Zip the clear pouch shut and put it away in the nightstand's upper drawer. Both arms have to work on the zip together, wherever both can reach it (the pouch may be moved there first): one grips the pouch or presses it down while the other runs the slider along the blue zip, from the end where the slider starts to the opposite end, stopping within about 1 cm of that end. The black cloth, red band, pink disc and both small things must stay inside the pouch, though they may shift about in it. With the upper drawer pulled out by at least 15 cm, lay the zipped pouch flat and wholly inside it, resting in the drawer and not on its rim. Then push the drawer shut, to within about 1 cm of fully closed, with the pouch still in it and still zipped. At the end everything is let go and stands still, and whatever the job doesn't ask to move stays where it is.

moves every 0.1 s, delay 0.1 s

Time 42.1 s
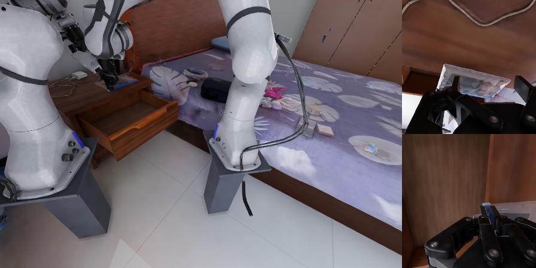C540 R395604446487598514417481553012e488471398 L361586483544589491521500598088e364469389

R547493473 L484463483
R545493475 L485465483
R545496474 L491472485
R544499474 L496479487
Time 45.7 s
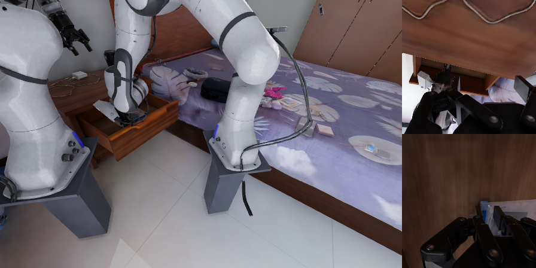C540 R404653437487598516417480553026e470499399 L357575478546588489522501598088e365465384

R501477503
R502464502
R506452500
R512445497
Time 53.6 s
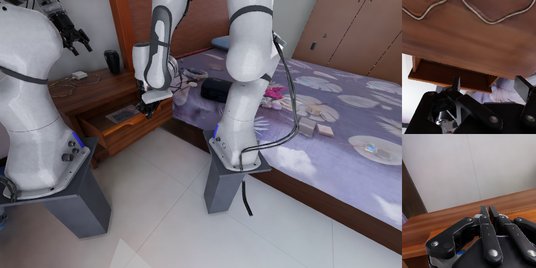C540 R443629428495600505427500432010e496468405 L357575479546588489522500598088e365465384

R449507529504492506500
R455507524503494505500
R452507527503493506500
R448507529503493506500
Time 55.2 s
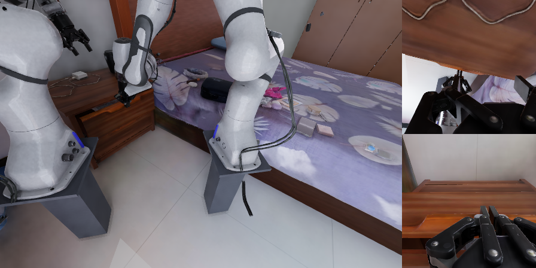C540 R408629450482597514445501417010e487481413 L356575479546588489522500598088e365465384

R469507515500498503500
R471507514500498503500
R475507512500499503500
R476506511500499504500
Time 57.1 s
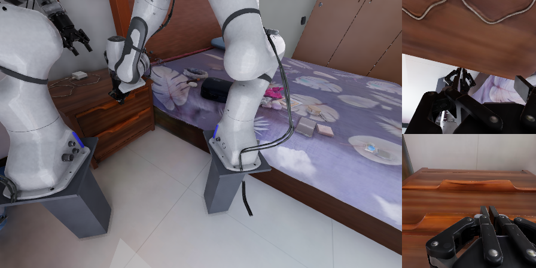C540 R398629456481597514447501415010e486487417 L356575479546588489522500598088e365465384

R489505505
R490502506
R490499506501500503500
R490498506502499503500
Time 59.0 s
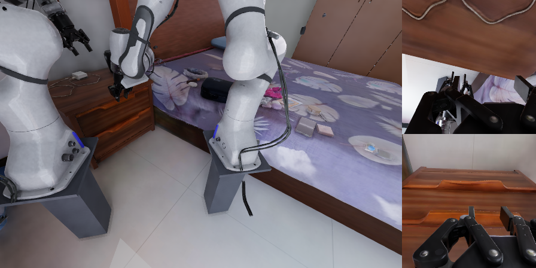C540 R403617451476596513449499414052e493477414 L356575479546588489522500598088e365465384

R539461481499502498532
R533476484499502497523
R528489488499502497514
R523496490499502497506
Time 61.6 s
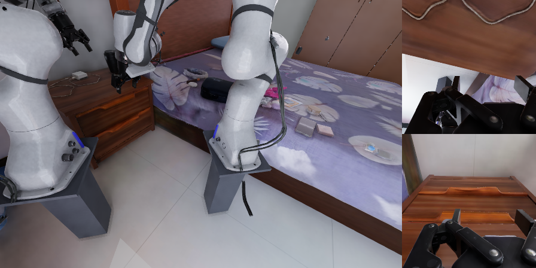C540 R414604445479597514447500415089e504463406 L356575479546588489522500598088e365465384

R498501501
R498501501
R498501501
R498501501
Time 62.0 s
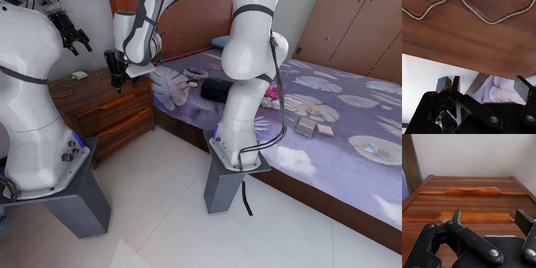C540 R414604445479597514447500415089e504463406 L356575479546588489522500598088e365465384

R498501501
R497501501
R497501501
R498501501
done
